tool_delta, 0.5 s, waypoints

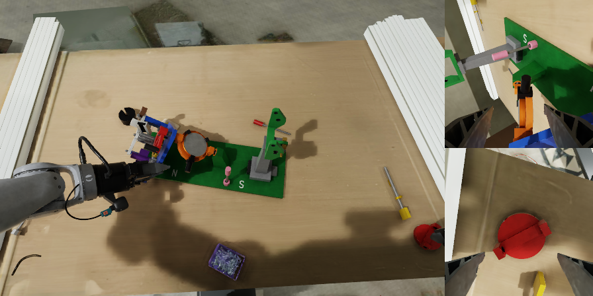R 552 684 117, 0 100 1, -95 1 -32, 69. L -148 607 258, 82 43 37, -49 86 9, 49. Camera 757, 0 89 46, 100 0 0

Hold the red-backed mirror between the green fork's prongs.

R499502550500500500513 L500500500500500500501
